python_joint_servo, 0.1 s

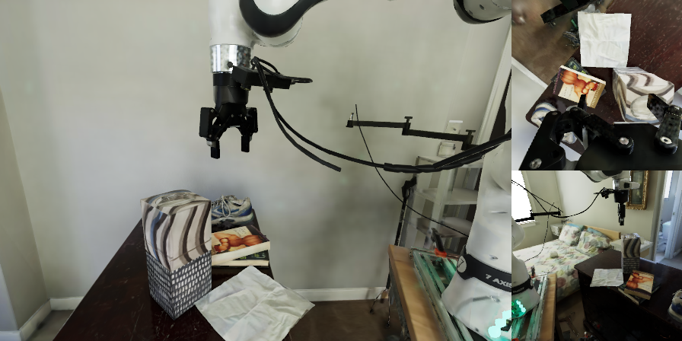R joints -13 3 24 -108 -4 111 34, 563 105 364, -1 -2 -100, 33 94 -3, 88. Camera 327 574 477, 34 -90 -27, -93 -36 5
arm.servo_j([-0.220, 0.052, 0.426, -1.892, -0.063, 1.935, 0.585])
arm.gripper.move(0.088)

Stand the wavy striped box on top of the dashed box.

arm.servo_j([-0.230, 0.034, 0.426, -1.922, -0.031, 1.963, 0.552])
arm.gripper.move(0.089)
